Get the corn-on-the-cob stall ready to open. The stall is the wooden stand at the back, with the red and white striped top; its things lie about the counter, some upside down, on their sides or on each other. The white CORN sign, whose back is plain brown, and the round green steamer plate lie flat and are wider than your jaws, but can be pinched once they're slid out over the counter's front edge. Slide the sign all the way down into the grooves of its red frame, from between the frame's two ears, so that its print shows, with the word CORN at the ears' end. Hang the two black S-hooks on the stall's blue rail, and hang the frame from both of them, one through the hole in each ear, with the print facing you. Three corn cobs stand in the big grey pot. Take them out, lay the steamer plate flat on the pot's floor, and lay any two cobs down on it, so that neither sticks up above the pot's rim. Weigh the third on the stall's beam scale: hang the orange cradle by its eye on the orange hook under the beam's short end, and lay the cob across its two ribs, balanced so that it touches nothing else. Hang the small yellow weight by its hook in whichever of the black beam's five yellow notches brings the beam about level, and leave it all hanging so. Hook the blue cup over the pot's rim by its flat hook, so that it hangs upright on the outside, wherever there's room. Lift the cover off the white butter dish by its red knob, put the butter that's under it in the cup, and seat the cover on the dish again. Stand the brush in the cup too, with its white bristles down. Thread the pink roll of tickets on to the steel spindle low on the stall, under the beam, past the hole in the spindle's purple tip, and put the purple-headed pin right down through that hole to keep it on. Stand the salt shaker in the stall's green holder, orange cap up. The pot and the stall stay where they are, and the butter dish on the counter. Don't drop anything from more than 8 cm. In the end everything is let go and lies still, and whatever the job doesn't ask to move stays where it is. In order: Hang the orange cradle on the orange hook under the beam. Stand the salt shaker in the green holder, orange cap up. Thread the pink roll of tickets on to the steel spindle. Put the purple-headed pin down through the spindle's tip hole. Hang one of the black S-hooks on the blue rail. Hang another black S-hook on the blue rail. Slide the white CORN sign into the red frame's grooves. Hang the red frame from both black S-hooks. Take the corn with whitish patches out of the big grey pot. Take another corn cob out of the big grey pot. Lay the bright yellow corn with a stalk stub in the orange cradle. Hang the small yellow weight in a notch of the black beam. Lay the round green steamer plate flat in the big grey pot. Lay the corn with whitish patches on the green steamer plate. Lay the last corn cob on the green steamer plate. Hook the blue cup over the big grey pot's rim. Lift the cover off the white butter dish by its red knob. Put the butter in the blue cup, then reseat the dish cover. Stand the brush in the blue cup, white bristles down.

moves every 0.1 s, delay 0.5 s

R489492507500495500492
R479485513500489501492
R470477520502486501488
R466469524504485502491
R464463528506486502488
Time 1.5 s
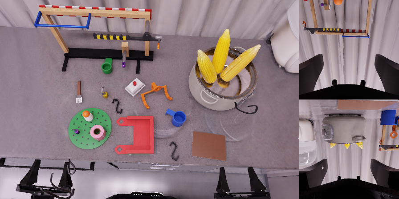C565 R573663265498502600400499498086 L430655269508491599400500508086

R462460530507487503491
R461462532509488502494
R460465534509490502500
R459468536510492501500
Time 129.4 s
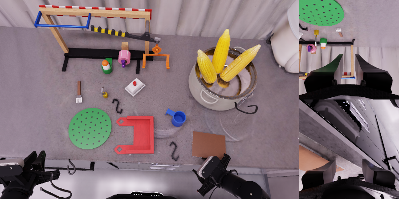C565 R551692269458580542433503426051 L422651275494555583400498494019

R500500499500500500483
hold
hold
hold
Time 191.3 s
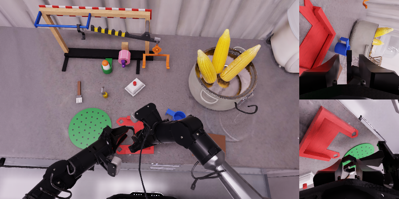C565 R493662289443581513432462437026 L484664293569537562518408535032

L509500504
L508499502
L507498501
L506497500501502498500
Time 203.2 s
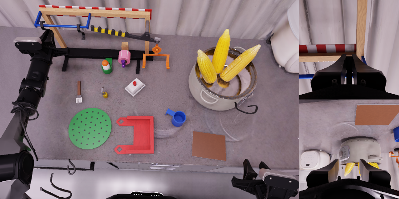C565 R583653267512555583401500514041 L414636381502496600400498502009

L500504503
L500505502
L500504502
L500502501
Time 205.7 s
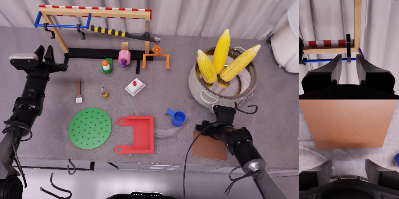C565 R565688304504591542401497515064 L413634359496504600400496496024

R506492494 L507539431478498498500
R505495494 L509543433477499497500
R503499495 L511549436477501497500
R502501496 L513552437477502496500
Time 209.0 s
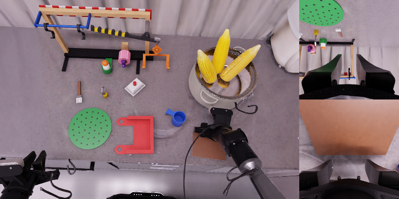C565 R567691303506591542401500513064 L421651275494555583400498494024

R496506485
R497507478
R497508474497500500500
R497508473496501501500
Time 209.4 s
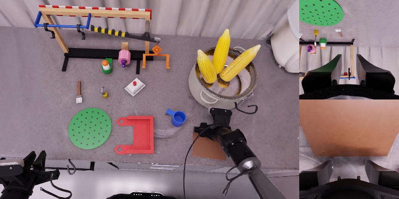C565 R566692304506590543401500514064 L421651275494555583400498494024

R497509472496501501500
R498509478497501500500
R498510479496502500500
R498510479496502500500
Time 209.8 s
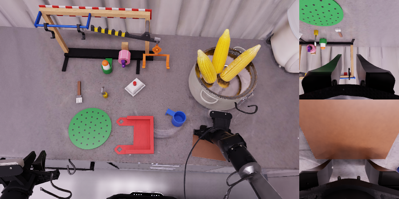C565 R566692301506589545401500513064 L421651275494555583400498494024

R499510479496502500500
R500510483496502500500
R500511484495502500500
R500511484495501500500
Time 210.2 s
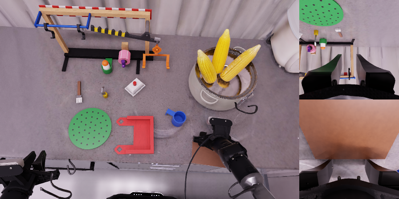C565 R565692295505589545401500512064 L421651275494555583400498494024

R500512482495501500500
R500512481495502500500
R500512481495502500500
R501512484495502500500
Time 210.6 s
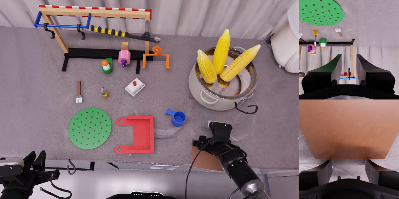C565 R564692292505589546401499513064 L421651275494555583400498494024

R501512487494502499500
R501512489494502499500
R502512489494502499500
R502512489494502500500
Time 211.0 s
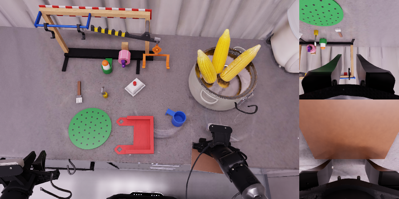C565 R564692290505589546401499512064 L421651275494555583400498494024

R502512489494502500500
R502512490495502499500
R502511490495502499500
R502511490495502500500
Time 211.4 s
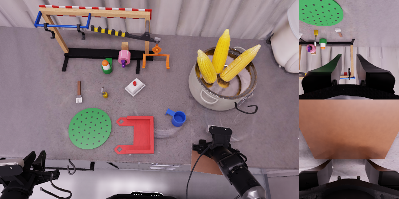C565 R563692289505588546401499512064 L421651275494555583400498494024

R502511490495502500500
R502511490495502500500
R502511488495502499500
R501512485495502499500
R501512485495502500500
R502512486495502500500
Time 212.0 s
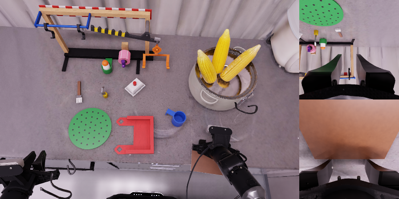C565 R563692289505588546401499512064 L421651275494555583400498494024

R503512488494502500500
R503512489494502500500
R503512489494502500500
R502512489494502500500
R502512489495502500500
R502512489495502500500
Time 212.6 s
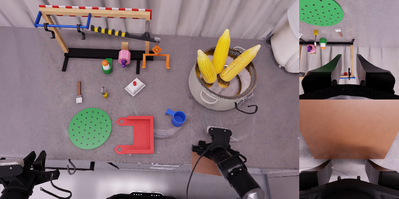C565 R563692288505588547401499512064 L421651275494555583400498494024

R502508494496502500500 L516500511501510502500
R502505499498501500500 L532501522502520505500
R501502503 L550501531504530508505
R500500506500500500500 L562501534507535509505
R500491507 L570501530509536509500
R501481508 L573501525511535509500
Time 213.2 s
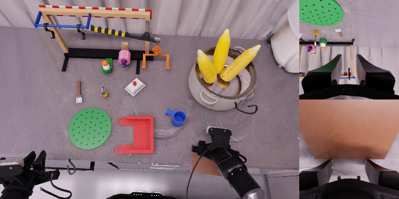C565 R563692288505588547401500511064 L422651275495556583400497496024

R505476506501500501500 L575502517512533508500
R508472506504501501500 L575502510513532508500
R518465501508502503500 L575504503514530508500
R527459496511503504500 L574505498515529508500
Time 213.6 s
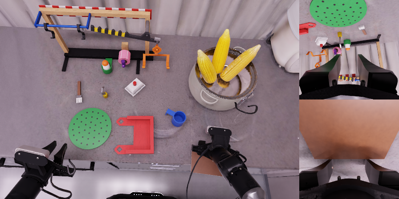C565 R563692288505589546401500512064 L439654283518555582405489529028

R535450488515503504500 L572507492516527508500
R538446481518502504500 L570509489517526509500
R534444476522501501500 L567512484518524509500
R529443473525500498500 L565514480520523510500
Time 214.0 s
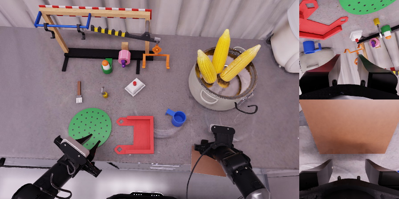C565 R565688287505589544401499513064 L464659286544552573426475563028

R519448474524499495500 L560516474523522511500
R512453475523499492500 L555518471523519512500
R504462481520498492500 L551516471526517511500
R501468486517498492500 L550514472529517511500
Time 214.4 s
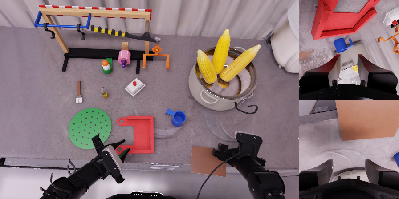C565 R577673281504582557402493518064 L488666281562550561455459579028

R500477497512499495500 L550508479530515507500
R500483504508499498500 L553502485531514504500
R501487508506501500500 L551495491528512499500
R501489509505501501500 L548491493526511497500
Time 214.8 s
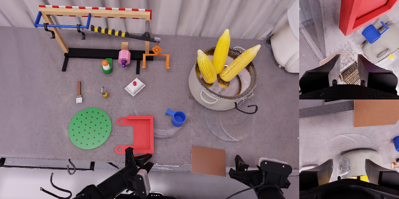C565 R583659269509566574401496516064 L508678269570549551488437577028

R502488510506501501500 L542488493522510494500
R504487511506501501500 L539486492519509493500
R503488509505501500500 L533483492516508492500
R502491507503501500500 L529480492514507491500
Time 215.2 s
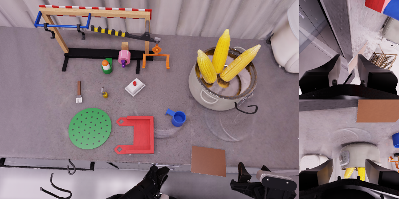C565 R582655265511559580401501513064 L525693260574544551515416552028

R501494504 L520474496510505491500
R502497502 L513468499506502490500
L509464501504501490500
L508464502504500490500
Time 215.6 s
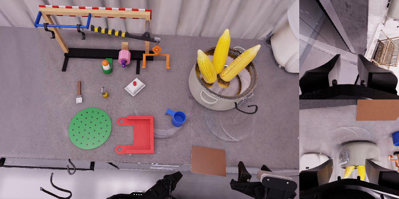C565 R582654266511558581401500514064 L535700258578538550522409535028

L508464502503500490500
L508464502503500490500
L506468501503500491500
L504475501502500493500
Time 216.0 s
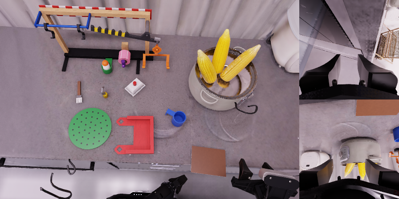C565 R582653267511556582401499514064 L539703256580535548524407528028

L502486500501500496500
L501494500
hold
hold
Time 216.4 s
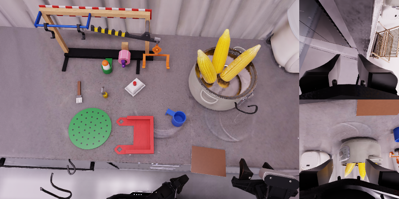C565 R583653267512556582401500514064 L540700256582531548521406526028

hold
hold
L506500503
L512499507
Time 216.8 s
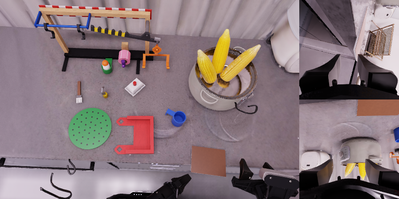C565 R583653267512556582401500515064 L541695256583527549516405525028

L510501507
L504507504
L498513503499500504500
L497513503499500504500
L498513503499500504500
L497513503499500504500
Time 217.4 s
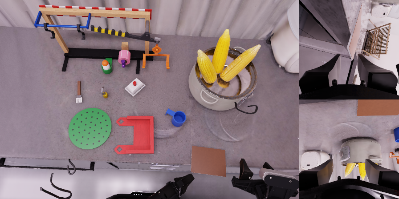C565 R583653267512556582401500515064 L545691257585523548512404524028

L498510502499500503500
L498506501
L499503500
L499502500
